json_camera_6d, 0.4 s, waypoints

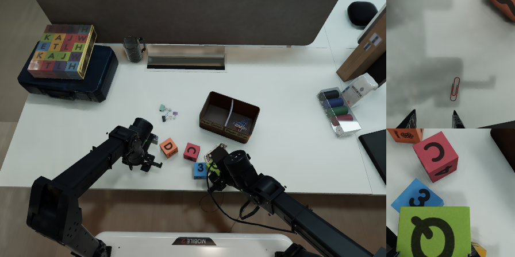R 82 132 799, -39 -9 92, 77 -58 26, 43. L -187 132 874, -1 43 90, 94 32 -14, 28. Camera 895, 0 -42 -91
{"right": {"position": [0.082, 0.132, 0.799], "rotation": [-0.513, -0.807, -0.294, 0.767, -0.584, 0.264], "gripper": 0.043}, "left": {"position": [-0.187, 0.132, 0.874], "rotation": [0.349, -0.845, 0.404, 0.937, 0.320, -0.140], "gripper": 0.028}}

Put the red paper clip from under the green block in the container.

{"right": {"position": [0.155, 0.139, 0.794], "rotation": [-0.445, -0.849, -0.285, 0.825, -0.512, 0.239], "gripper": 0.039}, "left": {"position": [-0.182, 0.140, 0.875], "rotation": [0.358, -0.840, 0.407, 0.934, 0.323, -0.154], "gripper": 0.028}}
